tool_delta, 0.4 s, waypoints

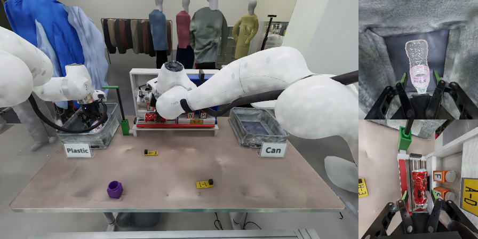R -110 443 711, -27 86 42, -3 -45 89, 72. L -452 532 702, 1 100 0, 100 -1 3, 78. Camera 561, 1 55 83, 100 -2 0

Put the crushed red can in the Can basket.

R501501532499500500499 L500500500500500500499
